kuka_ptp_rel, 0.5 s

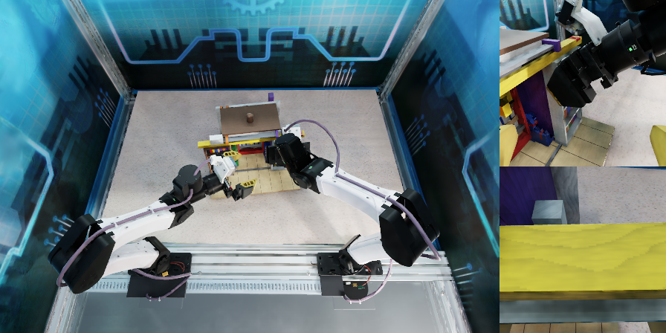R joints 39 82 52 -11 25 22, 348 -108 163, 79 11 -60, 12 -99 -1, 84. L joints -40 68 22 39 19 2, 243 23 211, 50 -86 -11, -87 -50 0, 92. Camera -152 -7 942, 48 2 -88, 0 -100 -2

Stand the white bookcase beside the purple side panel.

R: PTP_REL {A1 -0.08, A2 -0.12, A3 -0.22, A4 0.35, A5 -0.54, A6 -0.23}
R: GRIP(93.0)
L: GRIP(92.9)
